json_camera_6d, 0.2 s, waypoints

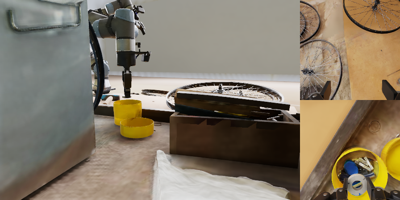R -93 -24 862, 1 98 17, 17 17 -97, 36. L -64 -486 1547, 43 90 -10, -53 16 -83, 88. Camera 251, -1 -98 -18
{"right": {"position": [-0.093, -0.024, 0.862], "rotation": [0.985, -0.042, 0.167, 0.171, 0.170, -0.970], "gripper": 0.036}, "left": {"position": [-0.064, -0.486, 1.547], "rotation": [0.732, -0.409, -0.545, -0.529, 0.162, -0.833], "gripper": 0.088}}

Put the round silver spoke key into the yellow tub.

{"right": {"position": [-0.092, -0.021, 0.862], "rotation": [0.985, -0.041, 0.166, 0.171, 0.170, -0.970], "gripper": 0.000}, "left": {"position": [-0.064, -0.486, 1.547], "rotation": [0.732, -0.409, -0.545, -0.529, 0.162, -0.833], "gripper": 0.088}}
